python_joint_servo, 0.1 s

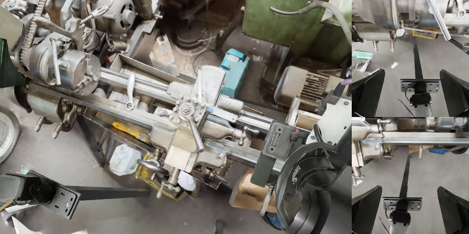R joints -12 86 109 -87 -6 -10, 278 -326 295, 44 1 -90, 0 -100 -1, 87. L joints 12 86 109 -88 5 10, 272 330 293, 43 0 -90, 1 -100 1, 87. Camera 206 -220 748, 21 26 -94, 37 -92 -17
right.servo_j([-0.201, 1.508, 1.908, -1.519, -0.098, -0.176])
right.gripper.move(0.087)
left.servo_j([0.212, 1.506, 1.905, -1.536, 0.095, 0.179])
left.gripper.move(0.087)

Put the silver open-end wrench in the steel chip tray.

right.servo_j([-0.163, 1.517, 1.888, -1.446, -0.048, -0.078])
right.gripper.move(0.047)
left.servo_j([0.174, 1.467, 1.850, -1.432, 0.001, 0.018])
left.gripper.move(0.047)
